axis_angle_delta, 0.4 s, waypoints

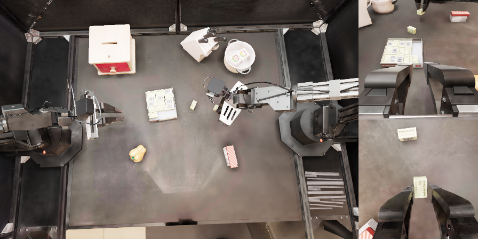R 82 -141 59, 14 34 -93, 87 -49 -5, 19. L 55 205 123, 10 -90 -43, -99 -11 1, 13. Camera -146 15 917, 22 -1 -98, -4 -100 0

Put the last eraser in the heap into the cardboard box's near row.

right position: -1.5 13.9 0.6; rotation: -0.07 0.13 0.99 25.8; gripper: 0.5
left position: 0.0 0.0 0.0; rotation: -0.12 0.23 -0.97 0.1; gripper: 1.4
